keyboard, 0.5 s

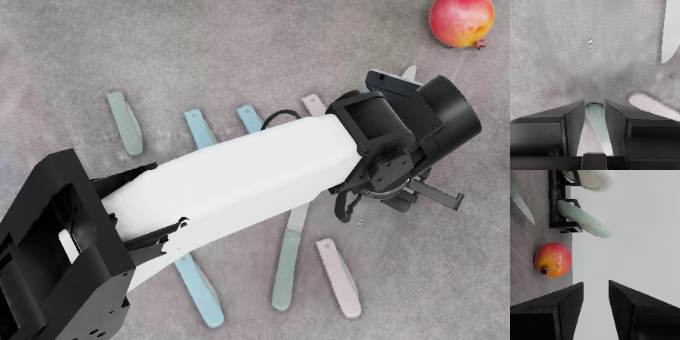R 299 590 346, -35 3 94, 2 -100 4, 24. L 151 685 305, 21 92 34, -87 2 48, 19. Camera 723, 2 91 41, 100 -2 0

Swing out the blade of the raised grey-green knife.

L> d15 f7 w2 q11 x19
